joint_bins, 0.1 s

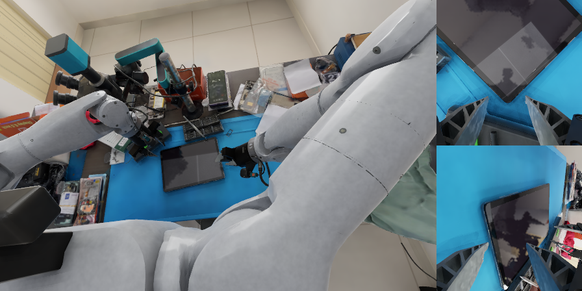R joints 20 -42 -86 -112 -36 -5 -31, 256 -131 44, 10 76 -64, 8 63 77, 46. L joints 24 -46 1 -96 3 11 -71, 348 111 34, -13 -17 -98, -78 63 0, 46. Camera 41 -209 709, 39 12 -91, -10 -98 -17

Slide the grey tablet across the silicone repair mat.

124 127 130 130 128 129 128 145 129 127 129 130 129 128 130 140
